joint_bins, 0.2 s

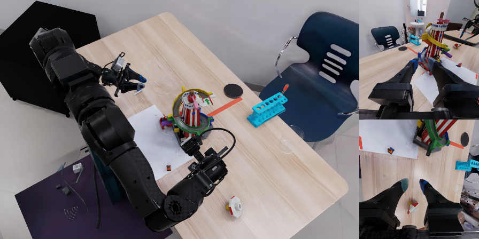R joints 15 70 -43 92 -6 43 10, 251 -210 136, 26 48 -84, 95 5 31, 26. L joints -3 -59 59 73 -38 -14 -55, 257 165 166, 71 -70 -6, -70 -71 2, 20. Camera -98 -572 1094, 33 47 -82, 83 -56 1

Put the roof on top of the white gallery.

141 135 108 120 99 121 145 185 128 128 128 128 128 128 128 58
